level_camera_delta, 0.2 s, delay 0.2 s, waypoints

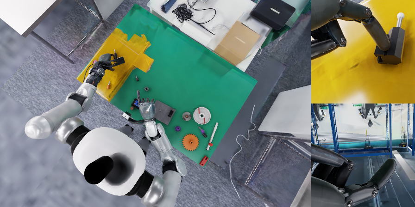R -79 817 144, -5 39 92, -5 -92 39, 98, tips 104 105 75, 61 168 147, 33 96 74, 11 104 76, -12 113 68. L -314 1081 460, 27 96 7, -10 10 -99, 85, tips 61 -107 113, -1 -167 154, -10 -96 73, -31 -98 75, -50 -97 68. Camera 1117, 1 99 13, 100 -1 0

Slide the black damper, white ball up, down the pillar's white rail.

R500500500498500500499t500500500i500501500 L494502493499505501505t500499500i500501500
